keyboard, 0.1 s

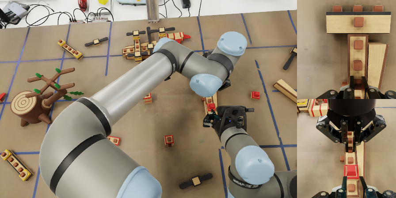R 209 692 249, -1 71 71, 100 0 2, 21. L 207 739 359, 1 100 0, 100 -1 1, 14. Camera 786, -6 91 41, 100 7 0

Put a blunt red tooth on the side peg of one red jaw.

R> a1 f7 w7 z24 L> x14
